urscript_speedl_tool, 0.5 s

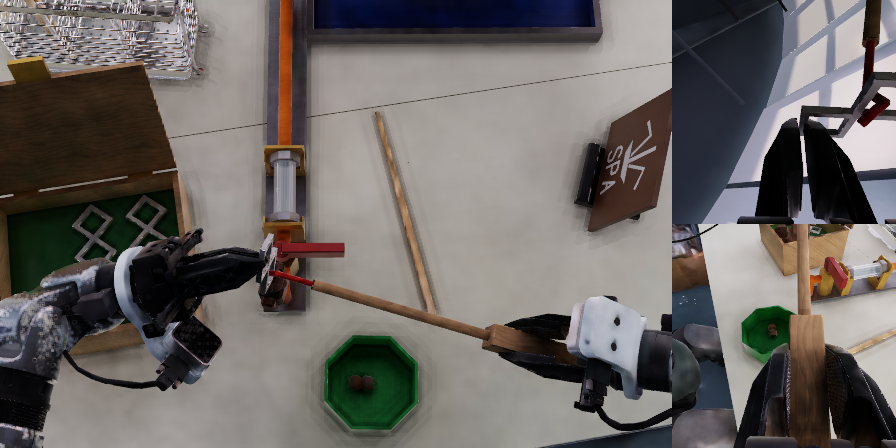R 155 781 156, -89 41 21, 23 -1 97, 20. L -65 694 201, 93 -37 7, 23 71 67, 4. Camera 930, 0 95 32, 100 0 0

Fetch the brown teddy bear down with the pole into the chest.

speedl(in_tool([-0.062, 0.004, -0.057, -0.12, -0.02, 0.05]), a=5) # right
rq_move(255) # right
speedl(in_tool([-0.007, 0.002, -0.009, -0.11, -0.03, -0.03]), a=5) # left
rq_move(255) # left
